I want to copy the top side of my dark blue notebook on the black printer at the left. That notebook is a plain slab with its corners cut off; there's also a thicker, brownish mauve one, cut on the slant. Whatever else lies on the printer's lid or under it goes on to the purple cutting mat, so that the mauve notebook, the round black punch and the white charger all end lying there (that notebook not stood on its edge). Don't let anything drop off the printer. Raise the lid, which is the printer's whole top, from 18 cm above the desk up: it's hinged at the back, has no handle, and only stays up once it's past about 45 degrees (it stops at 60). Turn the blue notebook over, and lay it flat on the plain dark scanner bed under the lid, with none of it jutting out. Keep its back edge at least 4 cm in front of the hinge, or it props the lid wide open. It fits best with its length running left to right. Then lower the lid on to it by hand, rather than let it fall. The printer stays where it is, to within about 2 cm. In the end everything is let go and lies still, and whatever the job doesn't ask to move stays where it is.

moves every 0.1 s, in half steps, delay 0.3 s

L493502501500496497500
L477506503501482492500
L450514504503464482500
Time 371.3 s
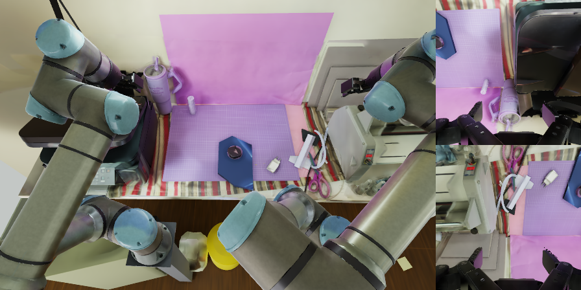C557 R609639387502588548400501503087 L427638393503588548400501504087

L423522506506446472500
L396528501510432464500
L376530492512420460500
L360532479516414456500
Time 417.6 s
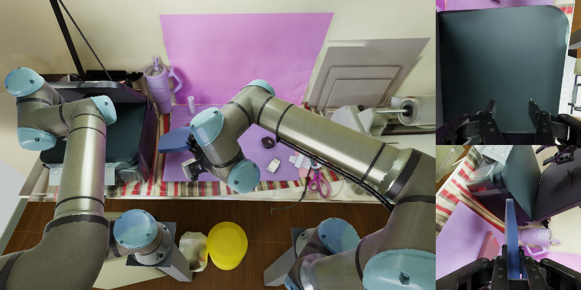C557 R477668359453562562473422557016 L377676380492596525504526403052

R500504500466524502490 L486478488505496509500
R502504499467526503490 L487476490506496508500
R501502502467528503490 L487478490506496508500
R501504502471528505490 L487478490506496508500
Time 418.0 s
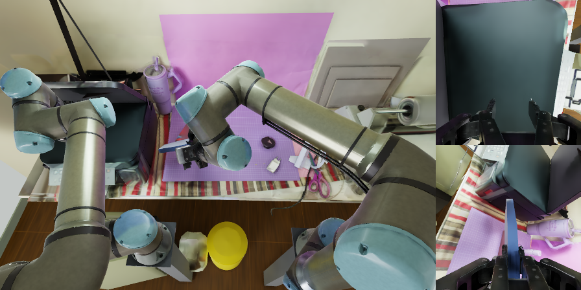C557 R477668359460575553483437576016 L374672378486595529505529405052

R501504502471530505490 L487476490506496508500
R502504499474532506490 L488478492505496506500
R502502499474534506490 L488478492505496506500
R502502499475534504490 L485476491506496508500
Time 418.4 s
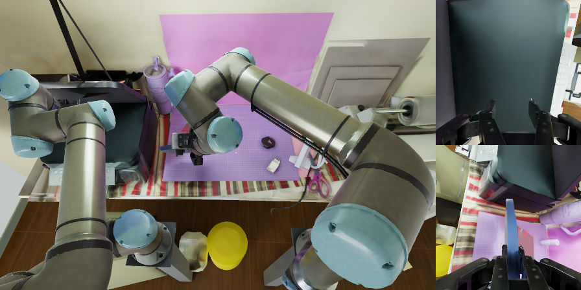C557 R477668359466583544499453588016 L372668376481593532506533406052

R500502500475534504490 L485472491506496508500
R501502502478534505490 L485474494505496506500
R501504502479536506490 L488476494504496505500
R501504502481536508490 L486474496504498505500
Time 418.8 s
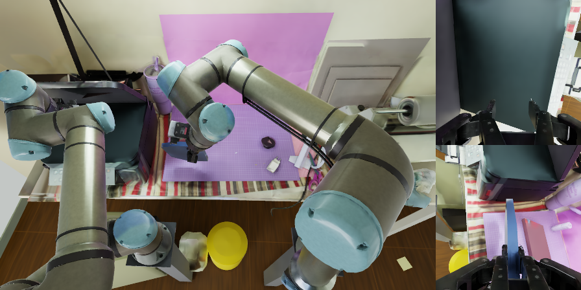C557 R477668359472589537521468593016 L369664374476591534507537407052

R500504500481538508490 L486474496504498505500
R501502502483538508490 L486474496504498505500
R501502502485538507490 L486474496
R501502502486538508490 L488472497503498503505
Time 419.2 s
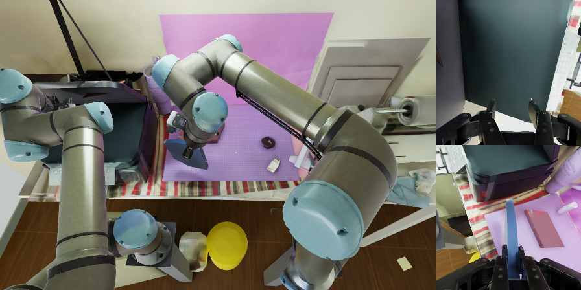C557 R478669359476592531546483587016 L367659373473589536507539408052

R502502499486538508490 L486474498503498503505
R502502499486538508490 L487474500503498503506
R501500502488538510490 L487474500
R501502502489540512490 L487474500
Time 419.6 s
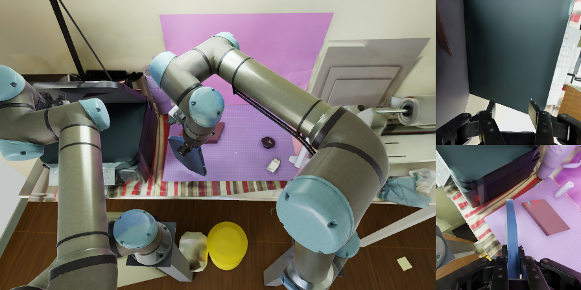C557 R478669359478593529564491576016 L365655373471588537508541409057

R501502502490540510490 L488476502500500503500
R500502500492540512490 L487474503
R500500500492538512490 L487474503
R500500500494538515490 L487474503
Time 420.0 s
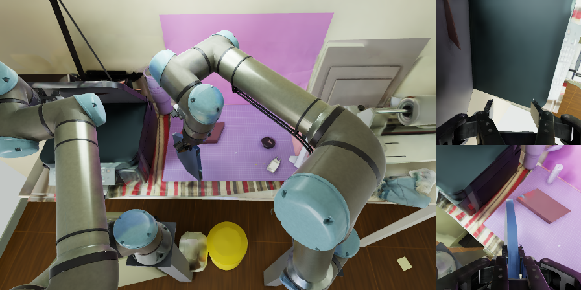C557 R478669359479594527583502556016 L362650373469588537508541409058

R502498499494538515490 L488474502
R503498500497540515490 L488474504500500500505
R503500500497538515490 L488474504500500500505
R503500500498538517490 L488476504500500500506
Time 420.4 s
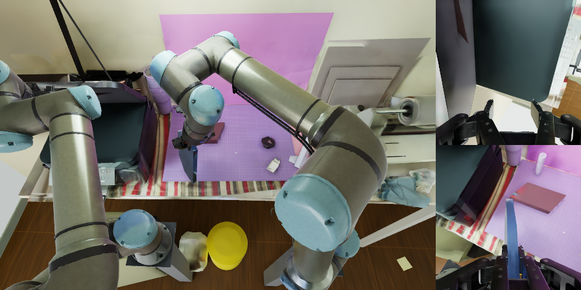C557 R478669359477593529593512534016 L360645373469587537507541409058

R502500499498536520490 L488474504
R500500500498536520490 L489476506
R500498500499536521490 L491474508
R500498500499536521490 L492476512
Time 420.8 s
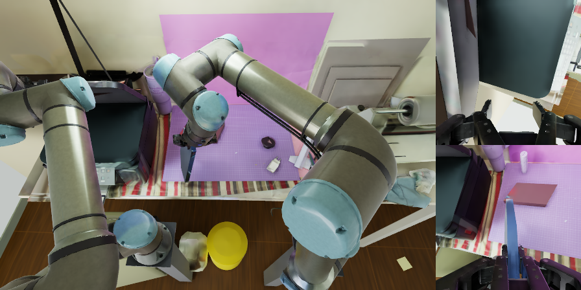C557 R478669359475591533597522513016 L358642374469587537507541409064

R502498499500534523490 L491476515
R500500500500532526490 L493478516500500500506
R500500500501532527490 L494480515500500500506
R500498500503532529490 L495480519500500500508
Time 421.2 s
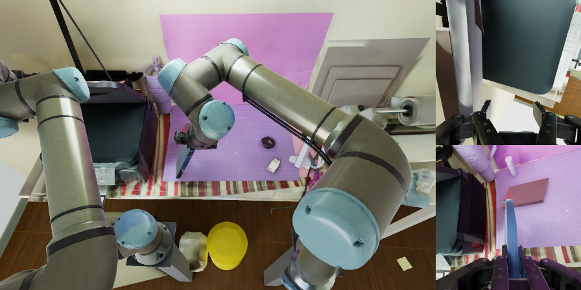C557 R478669359471588539593535491016 L356637376469587537507541409064

R500498500504532527490 L496482521
R500498500503528529490 L499482524500500500505
R500498500504528530490 L499484524
R501498502505526532490 L499484524502500499505
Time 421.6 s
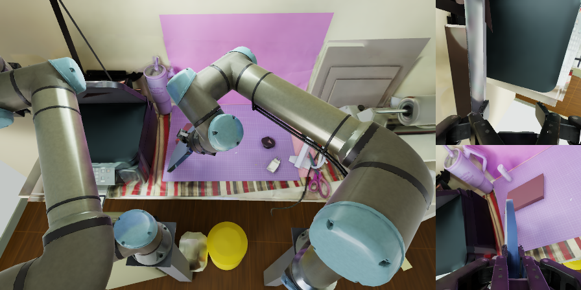C557 R478669360464581547582551474016 L355634379469587537508541409073

R501498502507524531490 L498486522
R500498500503514520490 L500490516
R500492500505514522490 L501490517
R500486500507516528490 L501488520
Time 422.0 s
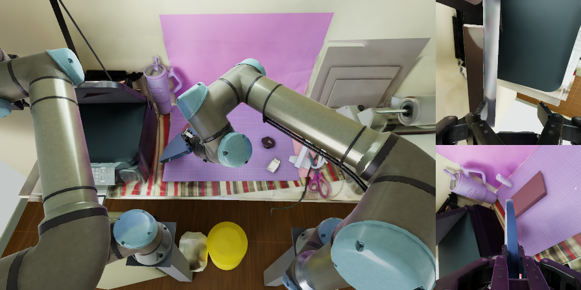C557 R478668360458572556565567463016 L355631383469587538508542409078

R500480500512518537490 L500486526501500502505
R500480500513514536490 L499486524500500500505
R500480500518512535490 L499484524500500500507
R500480500519510536490 L499484524
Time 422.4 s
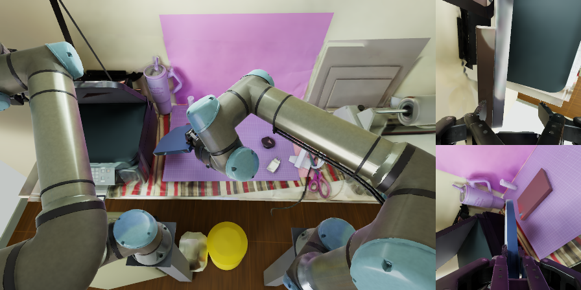C557 R477666360452561563548578461016 L355629387469587538508542409078

R498480501525506534490 L500486526500500500505
R498478501525504531490 L499486524
R500486500517502517490 L500490516
R502494499506500508490 L501494507
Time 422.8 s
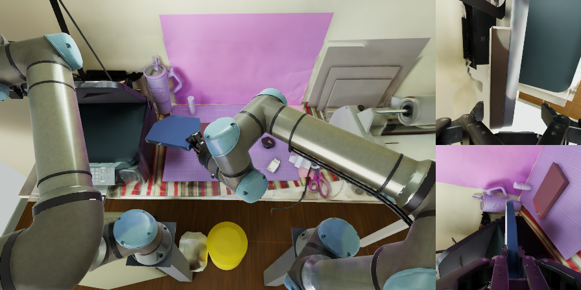C557 R477662361445541573526591469016 L354626391469587538508542409085

hold
hold
hold
hold
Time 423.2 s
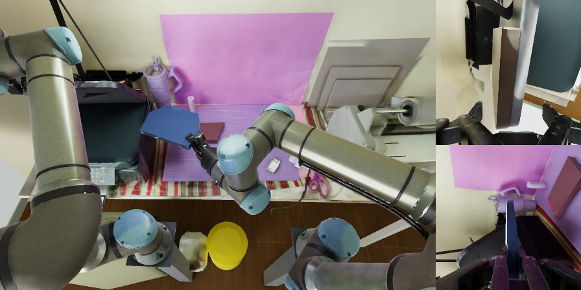C557 R477661361442531575519595476016 L354625393469587537508542409088

hold
hold
hold
hold
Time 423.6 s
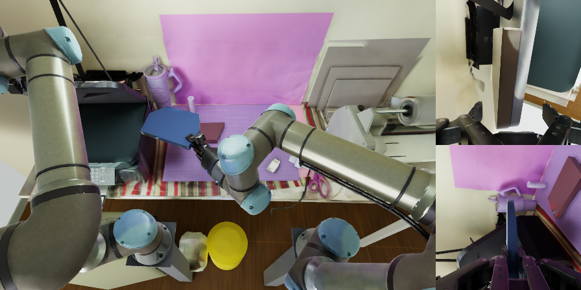C557 R477661361442531575519595476016 L354625393469587537508542409088

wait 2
R454510513500492500490
R371532537498476501490
R339544545497468500490
R396532527497480500490
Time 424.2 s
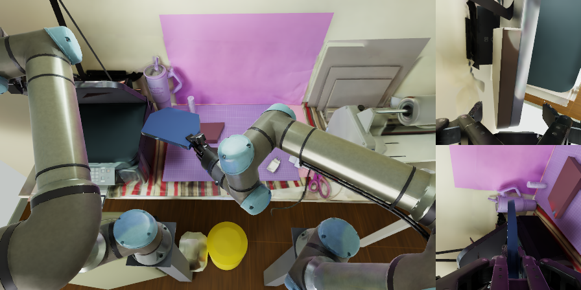C557 R472662362440531574519595476016 L354625393469587538508542409088

R471512508500494500490
hold
hold
hold
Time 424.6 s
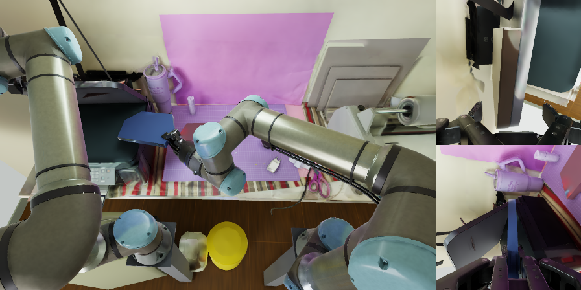C557 R456667367432531566522595478016 L354625393469587538508542409088

R481500505500496500490
R435504518501488504490
R376512538503476507490
R331526551506464511490
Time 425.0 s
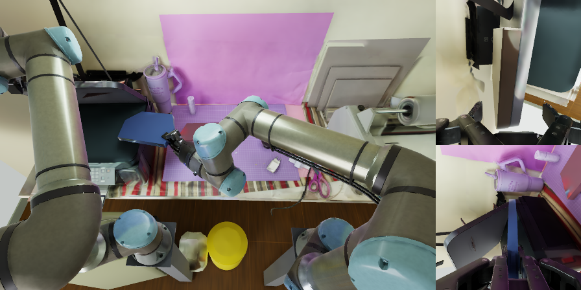C557 R453667367430531565522595478016 L354625393469587538508542409088

R309542556509458511490
R312558553509456511490
R334566546509460511490
R373562533508466509490
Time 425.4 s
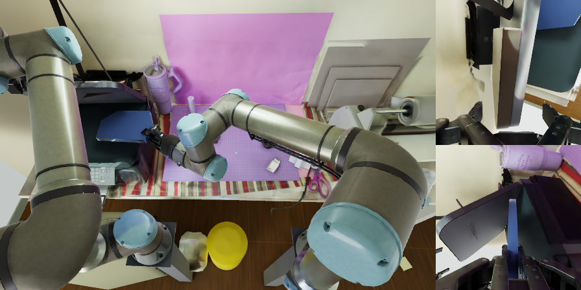C557 R423671376416523549519597487016 L354625393469587538508542409088

R420546518505478506490
R466524509503490503490
R491508505
hold
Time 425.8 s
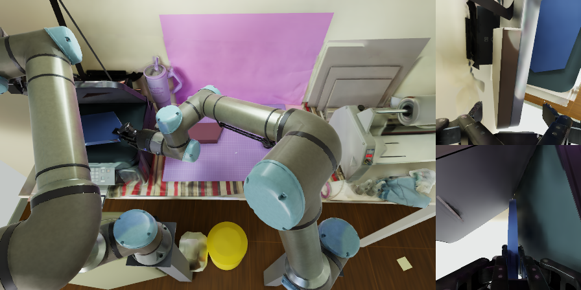C557 R403680381407517533516599494016 L354625393469587538508542409088

R500504500
R500504500
R500504500
hold
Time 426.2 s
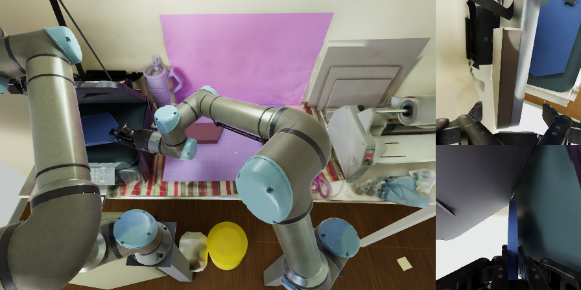C557 R402681381407516532515599495016 L354625393469587538508542409088

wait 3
R502504499500502497490
R502506499
R500512497
R497514497
R499520496497502493516
R500522497493502485516
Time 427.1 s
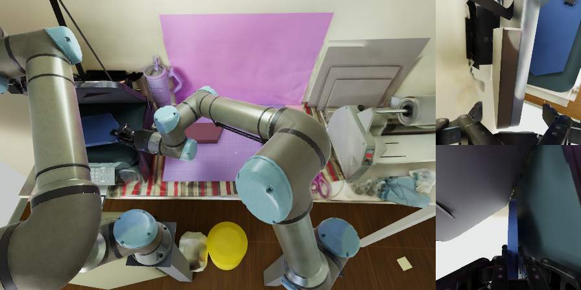C557 R402682382407517533516599495016 L354625393469587537508542409088

R500522497491500476518
R499522498492500473510
R499522498490500472505
R500524497490500472500
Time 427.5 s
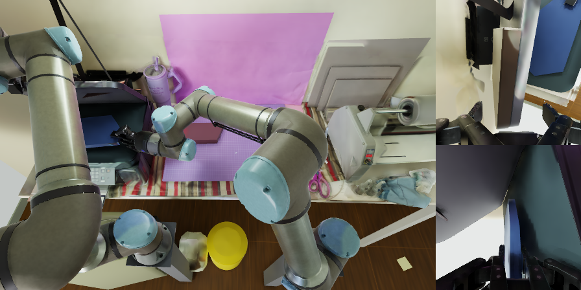C557 R402686381409526533524597491032 L354625393469587537508542409088

R509516495493500482500
R518508491497500493500
R524500488
R525492490
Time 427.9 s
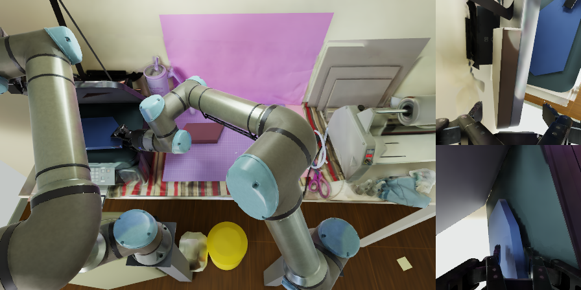C557 R402690381415542531540591486037 L354625393469587537508542409088

R518494493
R516494495
R516494495
R518494493
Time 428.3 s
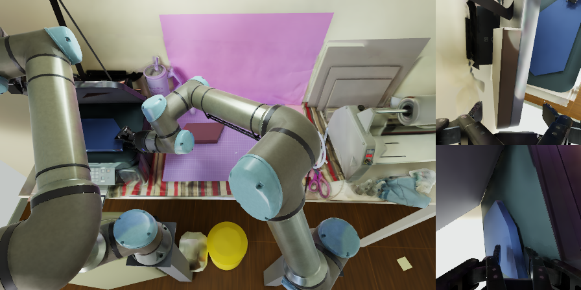C557 R407691379415543531540590485037 L354625393469587537508542409088

R518488493
R519482492
R524478491
R525478490
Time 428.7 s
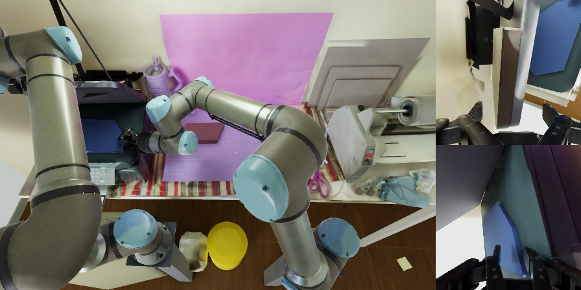C557 R409690379415543531540591485037 L354625393469587538508542409088

R525478490
R524478488
R515486493
R507492497
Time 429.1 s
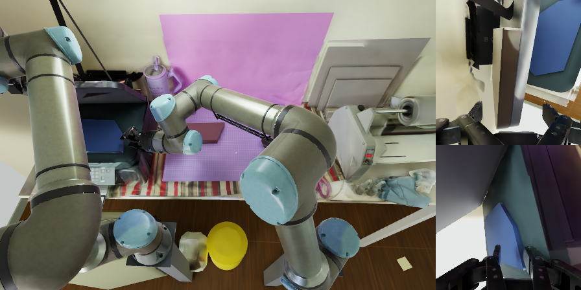C557 R413687377415542531540591485037 L354625393469587538508542409088

hold
hold
hold
hold
